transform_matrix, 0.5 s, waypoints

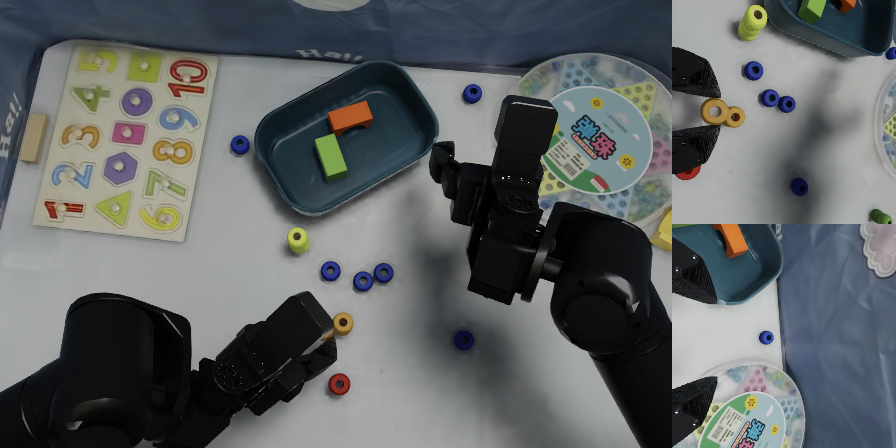R 501 -141 133, 69 -6 -72, -8 -100 0, 73. L 258 43 77, 39 -40 -83, -72 -69 0, 27. Camera 193 16 878, 25 2 -97, 10 -100 0
right matrix: 0.720 -0.082 0.689 0.501 -0.056 -0.997 -0.059 -0.141 0.692 0.004 -0.722 0.133; gripper: 0.073
left matrix: 0.575 -0.720 0.389 0.258 -0.596 -0.694 -0.403 0.043 0.560 0.000 -0.829 0.077; gripper: 0.027

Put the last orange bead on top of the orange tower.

left matrix: 0.560 -0.737 0.378 0.256 -0.610 -0.676 -0.412 0.038 0.560 0.000 -0.829 0.074; gripper: 0.016
